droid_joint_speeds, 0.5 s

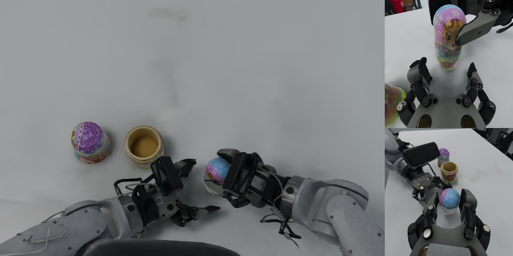R joints -64 -48 48 -93 -60 -37 7, 420 -47 112, 33 88 -34, 94 -32 7, 51. L joints 54 -60 -15 -76 50 -9 18, 402 -32 42, 48 -85 -21, -86 -50 8, 89. Camera 128 -29 1240, 31 3 -95, 9 -100 0

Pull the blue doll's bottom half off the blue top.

[0.00, 0.00, 0.00, 0.00, 0.00, 0.00, 0.00, 0.75, -0.04, -0.14, 0.00, 0.12, -0.01, 0.00, -0.01, 0.60]
